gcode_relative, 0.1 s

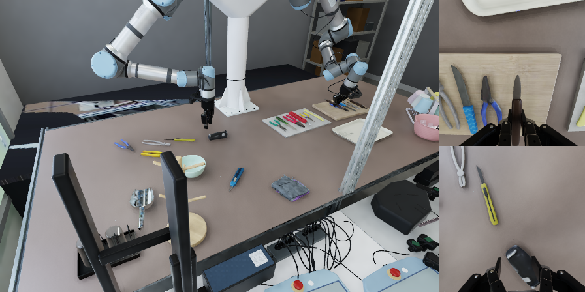R 308 -359 88, 1 -1 -100, -69 72 -2, 62. L 397 575 62, -33 3 -94, -8 -100 0, 19. Camera 1445 -870 789, -74 38 -56, 45 89 0

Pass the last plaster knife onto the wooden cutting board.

T1 G91 G1 X-10.1 Y-25.3 Z4.2 A0.0 B0.1 C0.7 S61.4
T2 G91 G1 X0.0 Y0.0 Z0.0 A0.0 B0.0 C0.0 S0.4
